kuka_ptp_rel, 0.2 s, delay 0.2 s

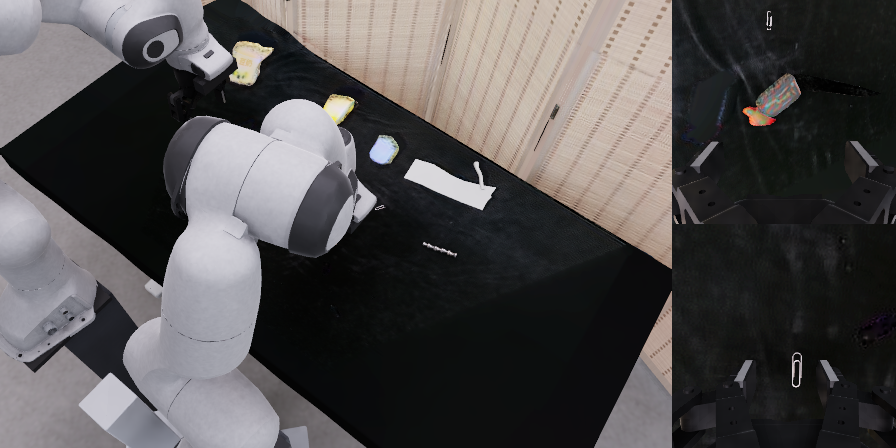R joints -4 20 17 -140 -16 158 71, 466 -126 28, 0 -1 -100, -100 -1 0, 43. L joints 1 -14 -8 -143 -2 129 39, 440 194 236, 0 0 -100, -100 0 0, 85. Camera -70 -540 1130, 43 33 -84, 60 -80 0

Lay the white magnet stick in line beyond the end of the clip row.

R: PTP_REL {A1 -4.39, A2 2.73, A3 -0.87, A4 5.29, A5 -0.15, A6 -2.46, A7 -8.94}
R: GRIP(44.3)
L: GRIP(85.0)
